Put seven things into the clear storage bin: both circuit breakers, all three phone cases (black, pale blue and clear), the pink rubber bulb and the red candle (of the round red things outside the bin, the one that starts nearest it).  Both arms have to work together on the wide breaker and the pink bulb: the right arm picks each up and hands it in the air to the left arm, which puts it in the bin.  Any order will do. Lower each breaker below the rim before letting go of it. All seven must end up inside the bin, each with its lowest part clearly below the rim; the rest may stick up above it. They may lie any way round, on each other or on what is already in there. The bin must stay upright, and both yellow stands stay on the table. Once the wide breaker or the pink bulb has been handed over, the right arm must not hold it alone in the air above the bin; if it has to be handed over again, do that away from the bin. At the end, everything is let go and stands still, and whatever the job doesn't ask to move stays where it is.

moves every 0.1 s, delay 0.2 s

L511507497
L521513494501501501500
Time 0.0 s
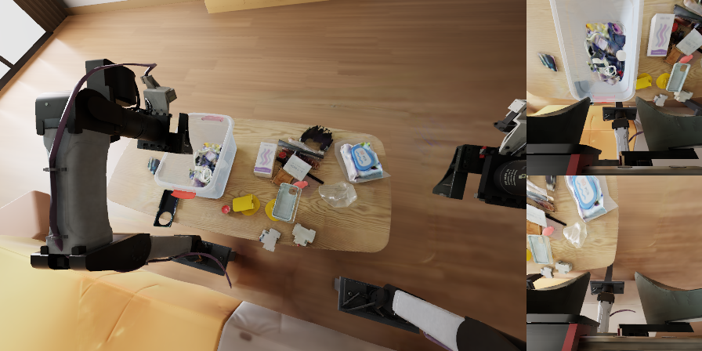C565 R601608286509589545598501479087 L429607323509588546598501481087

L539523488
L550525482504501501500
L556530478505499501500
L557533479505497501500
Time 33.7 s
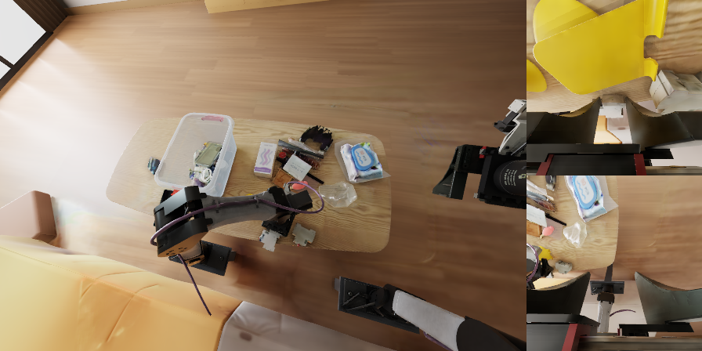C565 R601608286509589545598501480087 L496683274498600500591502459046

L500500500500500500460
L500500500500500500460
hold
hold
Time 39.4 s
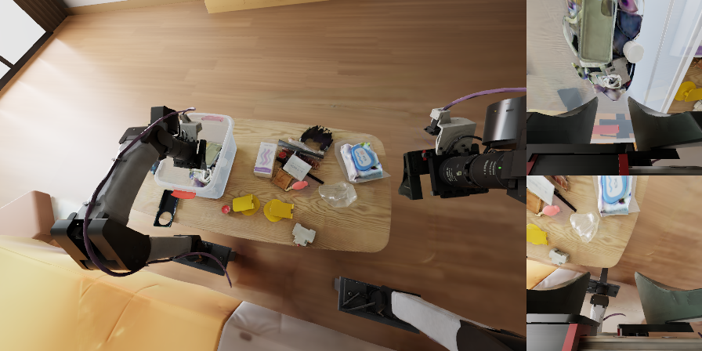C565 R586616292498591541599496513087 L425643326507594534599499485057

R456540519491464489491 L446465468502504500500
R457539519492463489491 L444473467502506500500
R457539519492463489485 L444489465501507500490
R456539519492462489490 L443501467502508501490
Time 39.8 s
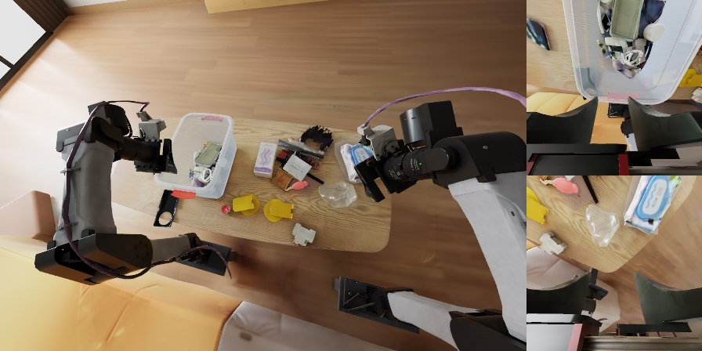C565 R571626297492594533588491547084 L408629317506594533600497491057

R456540519492462489486 L446522472501508500488
R455537521493461490491 L450538478500508499493
R454532525496461491486 L459560489498508497490
R453529527497461492490 L465573496497507497494
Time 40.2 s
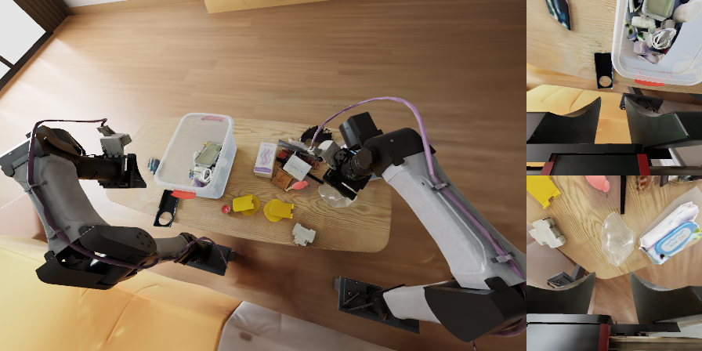C565 R553642303491598517557492582064 L385628303503593536600499496044

R453530526497460492491 L477578502496505496495
R453533525496460492495 L485578505496503496500
R455536522495460492500 L496572506496501496500
R456537522495460492500 L503566505495500496500
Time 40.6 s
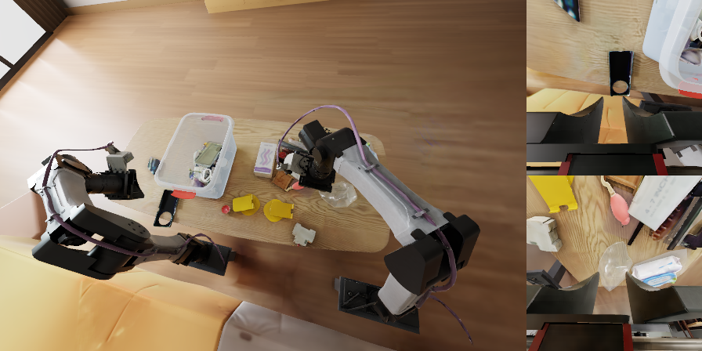C565 R537653310493600507520494598049 L371649302502593536600501493035

R465536519496466493500 L509551503495500496500
R473535516497472495500 L512539502495499497500
R486528510499482497500 L512525500495500497500
R494523506500489498500 L510517498495500497500
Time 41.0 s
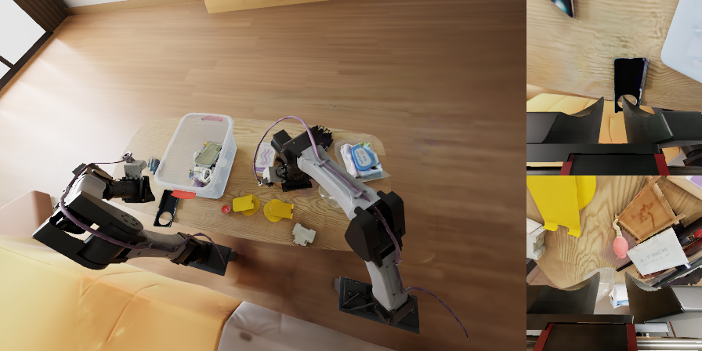C565 R523666315499600499483501598048 L369666305501593536600502494034

R498517504501494498500 L508514497496500497500
R502517498499496497500 L508513497496500497500
R502514496498497497500 L509513497496501496500
R502511496498498497500 L508512497496501497500
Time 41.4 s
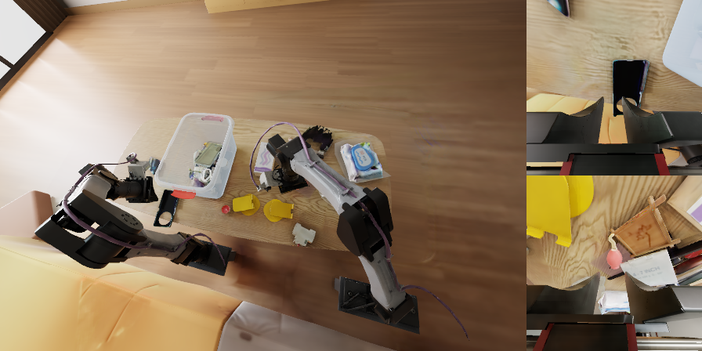C565 R520672318499600500473500596048 L369669305500593536600502494034

R501509497498498498500 L507510497497501497500
R501509497498498498500 L505506498
R501509497498498498500 L502502500
R501509497498498498500
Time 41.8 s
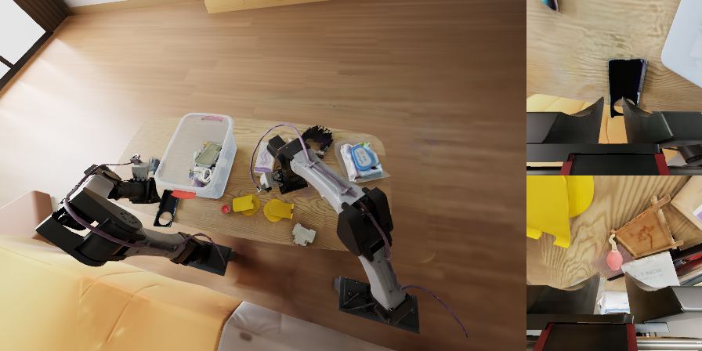C565 R520673318500600499472500596048 L371671305503594533600499494034

R501509497498499498500
R501507497
R500504498
hold
